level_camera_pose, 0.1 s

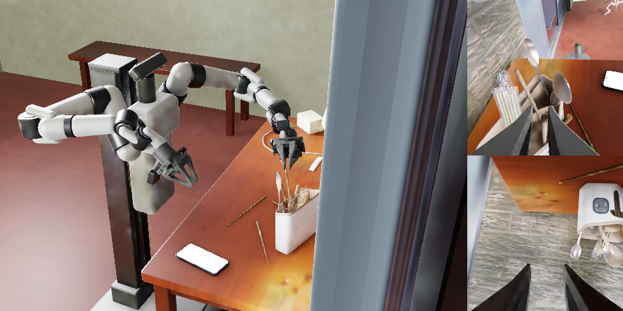R -121 880 1433, 70 63 -35, 39 7 92, 29. L 164 895 1545, -10 34 -94, -97 18 16, 14. Base. Camera 1133, 0 49 87, 100 0 0
R470720608570563465539507592029 L541724636490534406403518516014 B500500500

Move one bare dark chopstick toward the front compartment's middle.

R470720608570563466539507592029 L541723636490534407403518517020
